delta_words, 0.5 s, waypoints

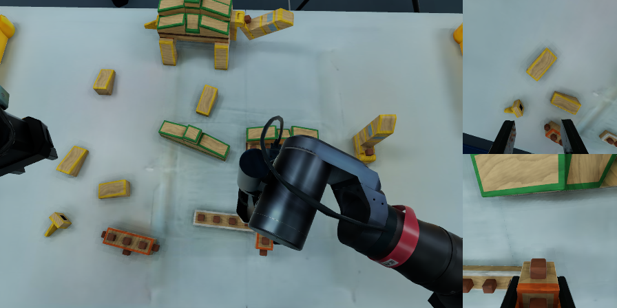R 74 573 56, 0 100 -1, 99 0 -10, 31. L -330 471 131, 0 100 -1, 91 1 42, 47. Camera 623, 1 96 29, 100 -1 0

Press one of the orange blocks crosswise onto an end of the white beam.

R right 1 down 8 near 1 tipaway 0 close 31 L right 0 open 1
